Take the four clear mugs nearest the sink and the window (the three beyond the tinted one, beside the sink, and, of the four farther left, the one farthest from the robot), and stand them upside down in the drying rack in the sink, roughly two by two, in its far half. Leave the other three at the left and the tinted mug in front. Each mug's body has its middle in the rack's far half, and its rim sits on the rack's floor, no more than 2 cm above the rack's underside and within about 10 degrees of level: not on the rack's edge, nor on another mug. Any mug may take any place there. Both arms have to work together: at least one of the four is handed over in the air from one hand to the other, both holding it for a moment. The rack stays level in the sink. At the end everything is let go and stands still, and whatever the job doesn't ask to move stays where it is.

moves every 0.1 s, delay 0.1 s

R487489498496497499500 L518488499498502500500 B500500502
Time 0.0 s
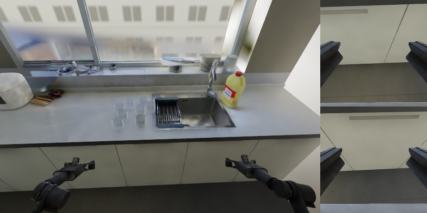C538 R604698377502567575600498500079e605643242 L392702374497569573600502502079e391643240 E500539

R474477497493493497500 L535480496494503501500
R469471498493492497500 L543475497494504501500
R470472497492492497500 L542476497494504501500
R470471497492491497500 L542476496494504501500
R470471497493491497500 L542475497494505501500
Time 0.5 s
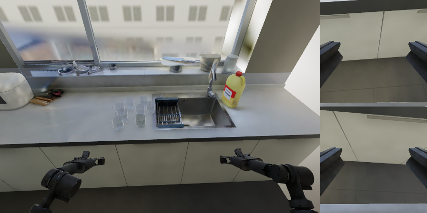C538 R591687375496576565599495512079e603642251 L410690373500575567600502497079e399643248 E500539

R469471497493491497500 L542475497493505501500e511495531
R469471497493491498500 L542475497494504501500e509493534
R470471498493491498500 L541475497494504502500
R470471498493491498500 L542475497494505502500
R469471497493491498500e496482541 L543474498494505501500e512485538
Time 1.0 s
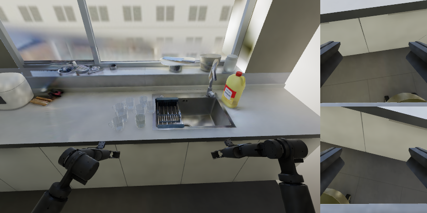C538 R574673372490584553596493529079e599637269 L433676372504581558599502490079e409639264 E500539

R469471497493490498500e496480540 L542474497494504501500e508483540
R470471497493490499500 L540474497494505501500
R470470497493491499500 L542474497494505501500
R469471496493490499500 L541475497494505501500e516475535
R469470497494490500500 L542474498495505501500e512472536
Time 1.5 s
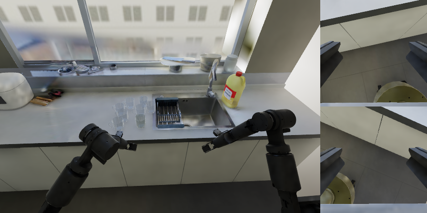C538 R560661371485590541590495543079e594628287 L453662371508586550598501483079e418631281 E500539

R469470497494490500500 L540475498495505501500
R469471496494490500500 L541475497494505500500
R482482498496494500500 L523486498496503501500e510479518
R495494499 L505497499e496493509
R501499499 L497504500
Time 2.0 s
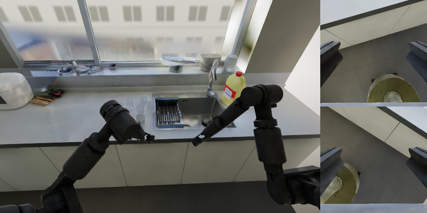C538 R545647369480594528582501557079e585616300 L474649370512590542597499475079e428616295 E500539

L498504499
L498504499
L497504499
L498502499
hold
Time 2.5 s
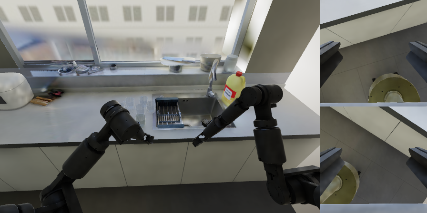C538 R545648369480594528582501557079e585615301 L473650370511590541597500475079e427616296 E500539

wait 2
B505501500
B510501501
B514502501
B518503501
B519503501
B519503501
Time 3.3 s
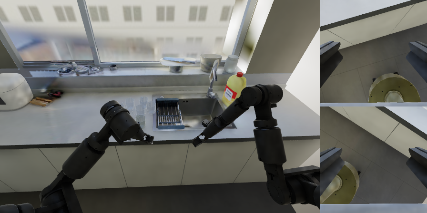C539 R548646366481594528583501556079e586614297 L475648369512590541596500473079e427614295 E500539

B519503502
B519503502
B519503502
B519503501
B519503501
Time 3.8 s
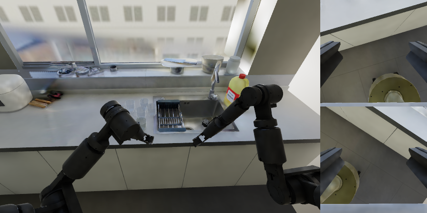C539 R549645365480594528583501556079e588613297 L477647368511590541597500474079e429613293 E500539

B519503501
B519503502
B520503502
B520503501
B520503501
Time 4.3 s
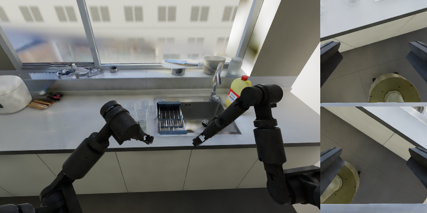C539 R548647362480594528582501557079e586614293 L475649364511590541597500474079e428615289 E500539

B519503501
B519503502
B519503502
B519503501
B519503501
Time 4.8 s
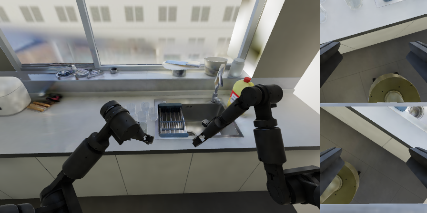C539 R551646362480594528582501557079e590614294 L479648364511590541597500475079e432614289 E500539

B519503501
B519503502
B519503502
B519503502
B519503501
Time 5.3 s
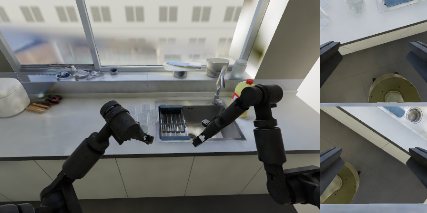C538 R546645367480594528582501557079e585613299 L473647369511590541597500475079e427614294 E500539

B519503501
B520503501
B520503501
B520503502
B519503502
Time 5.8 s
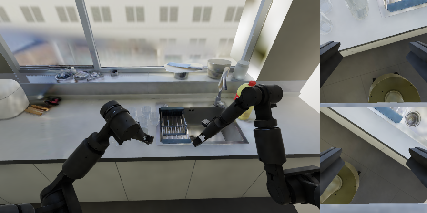C539 R549651364480594528582501557079e588618296 L476653366511590541597500475079e429619291 E500539

B519503502
B519503501
B519503501
B519503501
B519503502
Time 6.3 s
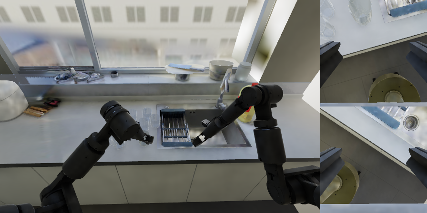C539 R548649363480594528582501557079e586617294 L475651365511590541597500475079e428617290 E500539

B519503502
B519503501
B520503501
B520503501
B520503501
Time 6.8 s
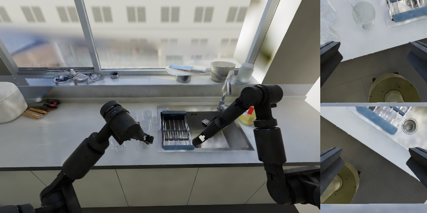C539 R547648363480594528582501557079e586615295 L475650365511590541597500475079e428616291 E500539

B519503502
B519503502
B519503502
B519503501
B519503501
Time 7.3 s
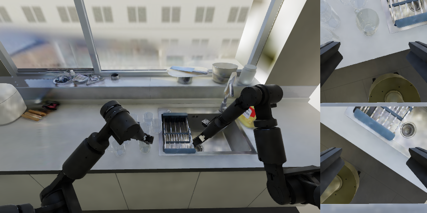C539 R547645366480594527581501558079e587613298 L475647367510590541597500476079e429613292 E500539

B519503501
B519503502
B519503502
B519503502
B519503501
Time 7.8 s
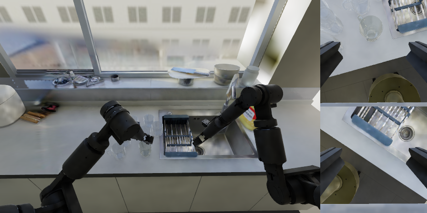C539 R548646365480594528582501557079e588614297 L476648367511590541597500475079e429614292 E500539

B520503501
B520503501
B520503501
B519503502
B519503502
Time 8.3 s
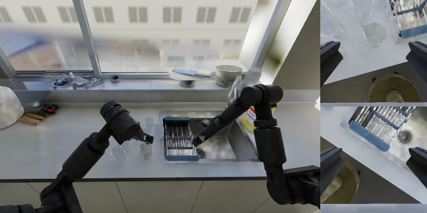C539 R549648365480594528582501557079e587615296 L476650367511590541597500475079e429616292 E500539

B519503501
B519503501
B519503501
B519503501
B519503502
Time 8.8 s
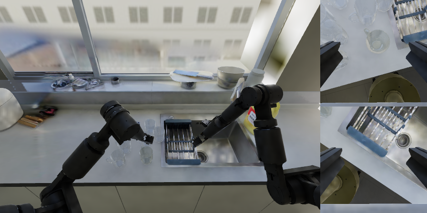C539 R548647363480594528582501557079e587615295 L476649365511590541597500475079e429615291 E500539

B519503502
B520503502
B520503501
B520503501
B519503501
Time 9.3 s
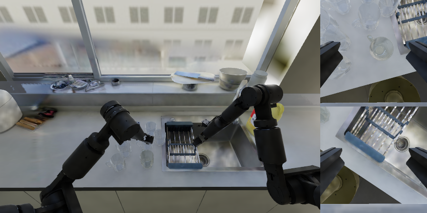C540 R546648364480594528582501557079e585616296 L474650366511590541597500475079e427616291 E500539

B519503501
B519503502
B519503502
B519503502
B519503502
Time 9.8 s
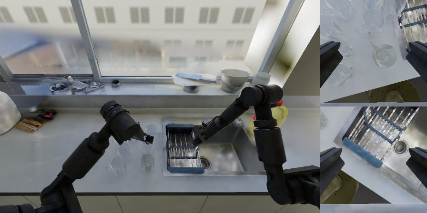C540 R548646364480594528582501557079e588614296 L476648365511590541597500475079e429615291 E500539

B519503501
B519503501
B519503501
B520503501
B520503502
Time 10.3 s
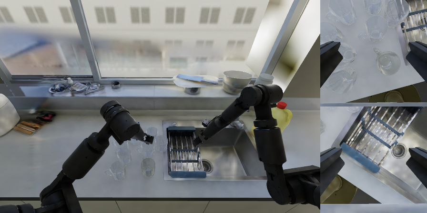C539 R546646366480594528582501557079e585614298 L474648367511590541597500475079e427615292 E500539

B520503502
B519503502
B519503502
B519503501
B519503501
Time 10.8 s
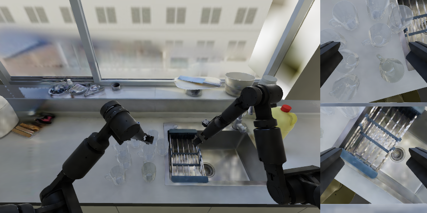C539 R550647365480594528582501557079e589615297 L477649367511590541597500475079e430615293 E500539

B519503501
B519503501
B519503501
B519503501
B520503502
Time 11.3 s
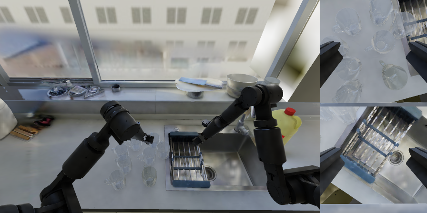C539 R550646365480594528582501557079e588613296 L477648367511590541597500475079e430614292 E500539

B520503502
B520503501
B519503501
B519503501
B519503502
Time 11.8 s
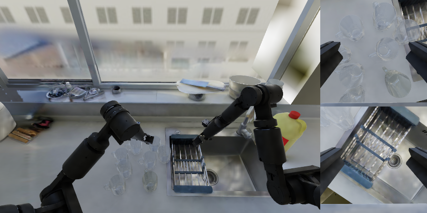C539 R549645365480594528583501556079e588613296 L477647367511590541597500474079e429613293 E500539

B519503502
B519503501
B519503501
B519503501
B519503502
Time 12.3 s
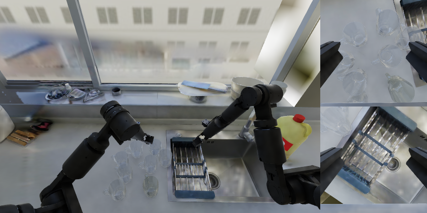C539 R548647366480594528582501558079e588615298 L476649367511590541597500476079e429615292 E500539

B520503502
B515503501
B510502501
B505501500
hold
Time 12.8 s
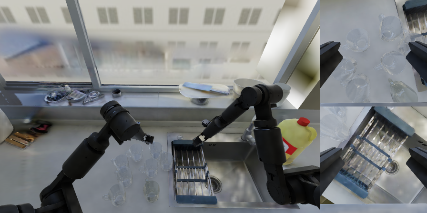C538 R549646366480594528583501556079e587614297 L477648368511590541597500474079e429614294 E500539

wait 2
R495500499501506504500 L500505502500500500460
R489500498502512509500 L500510504500501500460
R486501497501514511500 L500512504499501500464e483499508
R487500497501515511500 L500512503499501500484e479497512
R487500497500514511500 L499511504
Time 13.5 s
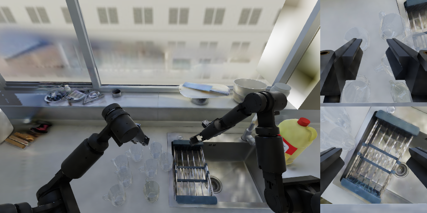C538 R545646365474591533590510542079e584618292 L477653369512591540596499473031e425615295 E500539

R487500497499514511500 L500511504500501500505
R487500497499514511500 L499511504499501500500e484496508
R487500497499514511500e496510486 L499511503499501500500e481494511
R488500497498514511500e499509488 L499510505500502501500
R488500497497513511500 L500511504
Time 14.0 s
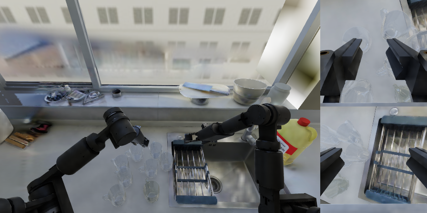C538 R539645364467585540594528518079e579624285 L476658371512591539596500471033e418613299 E500539

R488500497496513511500 L500511503499501500500
R488500497496513512500 L500511503e489496506
R488500497496513512500e501507490 L500510503499501500500e488495507
R489500497495513511500e506506492 L499509504
R491500498495512511500 L500508503500502500500
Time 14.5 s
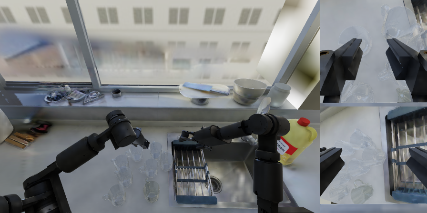C538 R532645362459580544586550490079e575627277 L476664373513592537595499470033e415612301 E500539

R491500497494512512500 L500508503
R490500497493512512500e500504494 L499508503499501500500
R491500498493511511500e506504496 L499508502
R496500499496506506500 L500504501
R495500499495506507500 L501503501500501500500e496496504
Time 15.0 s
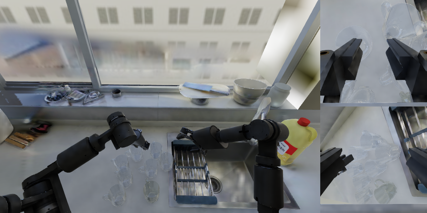C538 R528645361453576545570563467079e574629274 L476668374513592537594499467033e414612301 E500539

R494500499494509510500e505503497 L500505502e495496504
R496500499496506507500e513504499 L500503502
R497501499495505506500 L500503501499501500500
R495500499493508510500 L500504501
R496499499495506508500e507503498 L500503501
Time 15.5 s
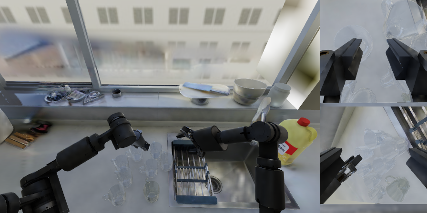C538 R525645361448573544555568452079e576630273 L476670374514593535594499466033e412612302 E500539

R497500498494505507500e512503500 L500503501500501501500
R497500499493506508500 L500504501
R497500500495505508500 L500503501
R496500499494505509500e506503498 L500502501499501500500
R496500499492507510500e507503499 L501503501
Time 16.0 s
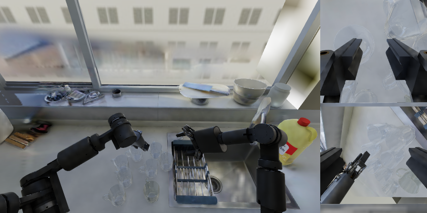C538 R523645360441569542539570440079e576631271 L476672375513593535594500465033e412611302 E500539

R498500500494504507500 L501502501
R497500499493504509500 L500502501500501500500
R496499499491506512500 L500503501
R496499499489506513500e504502498 L500503502499502500500
R496499499489506513500e508503499 L500503501
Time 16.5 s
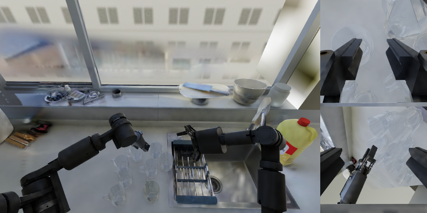C538 R521645360433563538519565426079e576632271 L476673375514593534593500463033e413611302 E500539

R497500499489505513500 L500502501
R497500499489505514500 L500503501500501500500
R498500499489504514500 L500503501
R496499499489503514500e505501500 L500502501499501500500
R498499500493502508500e507502500
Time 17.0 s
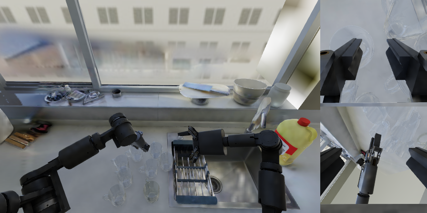C538 R519644359421552533497550414079e577632270 L476675376514593533592500461033e412611303 E500539

hold
hold
hold
L501505501
L502510502500501501500
L501511502
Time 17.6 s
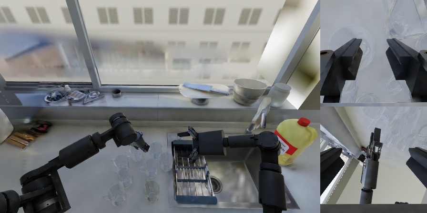C538 R519645359419550531494546412079e578632270 L476676376514594532592499461033e413610303 E500539

L500511501
L500511500
L500512499
L500511500
L500511500
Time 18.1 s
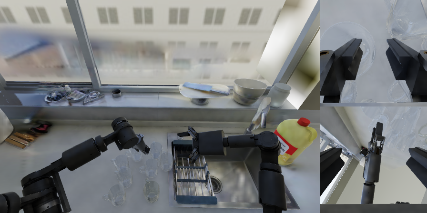C538 R519645359419550531494546412079e578632270 L476682377514594532592500460033e413611302 E500539

L500509500500500500467
L500508500499500500467
L500504500500500500477
L500501500500500499492
L500501499500500500492
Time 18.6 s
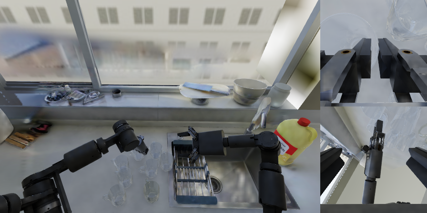C538 R519645359419550531494546412079e578632270 L477685377514593532591500459008e414612301 E500539

L500501499500500500492
L500494499
L500487499
L499472500
L500459501
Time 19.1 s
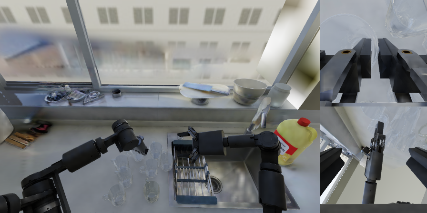C538 R519645359419550531494546412079e578632270 L477682376514594531591500459008e413611302 E500539

L500454502
L500454501
L504462498500501496493
L507470495499502492493
L509481493499503487493
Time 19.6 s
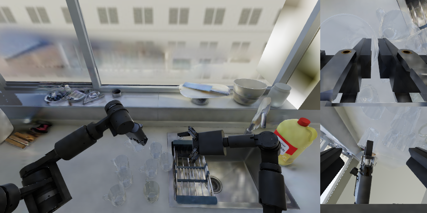C538 R519645359419550531494546412079e578632270 L478661375519593531591496459008e412606306 E500539

L509487492500504483493e468513493
L509491491500505482493e466517489
L509492491500505482493
L509492491500504482493
L510491491501504482493
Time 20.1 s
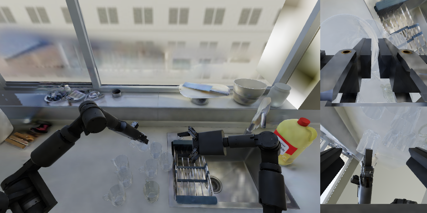C538 R519645359419550531494546412079e578632270 L483654371548583528582469451008e399613301 E500539

L510491491501504482493
L510492490501504482493
L510492490501504482493
L510491491501503482493
L510490491501503482493
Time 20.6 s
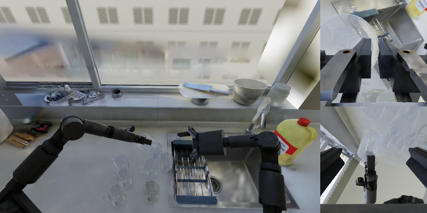C538 R519645359419550531494546412079e578632270 L488649367572564525565448445008e391622291 E500539

L510490491502503481493
L509490491502502481493
L509491491502502482493
L510490491502502482493
L510490491501502481493
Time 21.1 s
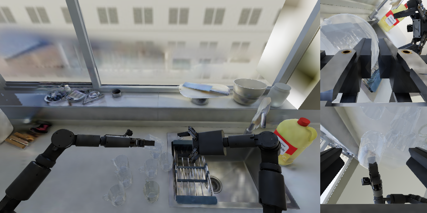C538 R519645359419550531494546412079e578632270 L493644362592533523540433438008e389630278 E500539

L510490491502502481493
L510489491502502481493
L510488491502501481493
L509488491502501481493
L509488491502501481493
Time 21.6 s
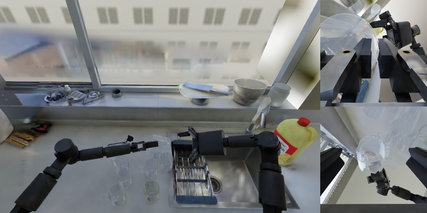C538 R519645359419550531494546412079e578632270 L498639357598499520514427433008e397634272 E500539

L509488491503500481493
L506490495502500489493
L502496500499500497493
L500498501
hold
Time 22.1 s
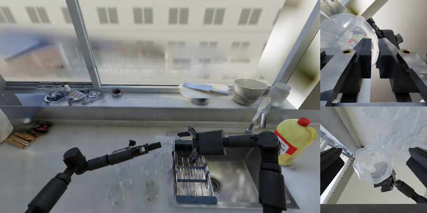C538 R519645359419550531494546412079e578632270 L501636354596480519499428430008e404634272 E500539

hold
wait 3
R496498501
R492496501
R494497501
R494498501
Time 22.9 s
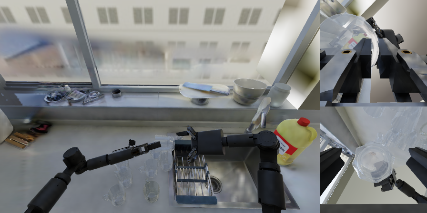C538 R517644359419549531494546412079e577632271 L501636354596480519499428430008e404634272 E500539

R493498501e507501501
R493498500e510501501
R494499500
R494499501
R494500501
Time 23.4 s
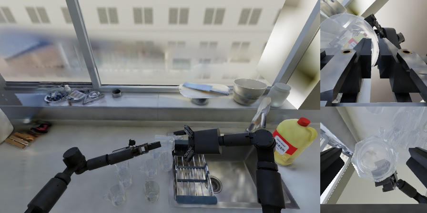C538 R514643360419549532494547412079e579632271 L501636354596480519499428430008e404634272 E500539

R495500500
R495500500e507501501
R495500500e508501501
R497500500
R496500500
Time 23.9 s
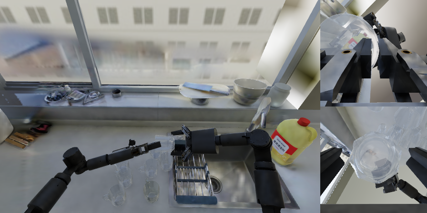C538 R511643360419550532494546412079e579632271 L501636354596480519499428430008e404634272 E500539

R496500501
R497500501
R497499500
R496500500e506500501
R495500500e507501501
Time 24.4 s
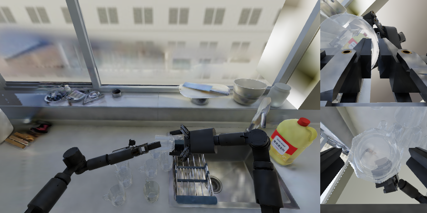C538 R509643360419549531494546412079e579632271 L501636354596480519499428430008e404634272 E500539

R497501500
R496500500
R497500500
R498500500500500500460
R498499500500500500460
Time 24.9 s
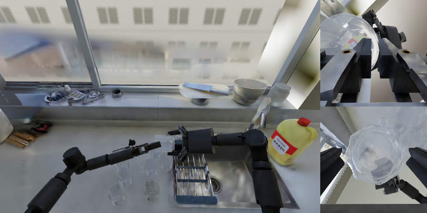C538 R508643360419549532494547412075e580632271 L501636354596480519499428430008e404634272 E500539

R499499500500500500460
R500500500500500500460e505500502
R500500500500500500460e505500502
R499500500500500500460
hold
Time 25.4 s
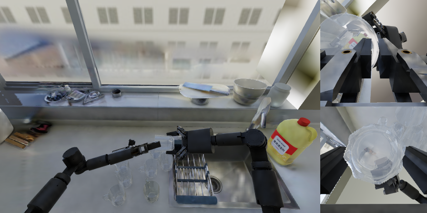C538 R508643360419550532494547412068e581632271 L500636355596480520499428430007e404634272 E500539

hold
L500500500500500500528
L500500500500500500528
L500500500500500500525
L500501500500500500507
hold
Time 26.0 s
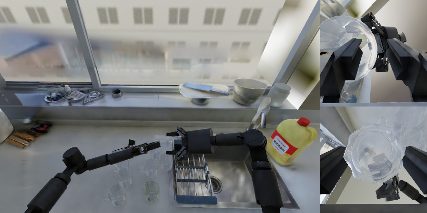C538 R507643360419550531494546412068e581633271 L500635355596480520499428430033e404634272 E500539

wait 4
R506500500 L494500500
R512500500 L489500501
R514501501 L488502501500500501500
R513503501501500498490 L490505501501500502500
R511506504507499493490 L497508501501500505500
